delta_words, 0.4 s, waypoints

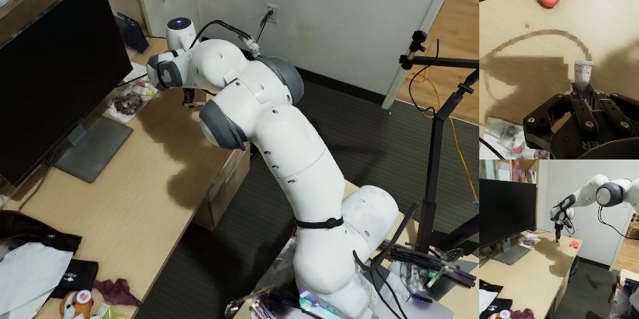R -183 1021 864, -2 100 1, 4 1 -100, 17. Camera 1092, -1 85 52, 100 1 0

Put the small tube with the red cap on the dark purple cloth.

R left 36 up 8 near 149 tipnear 1 cw 8 tipright 1 close 17
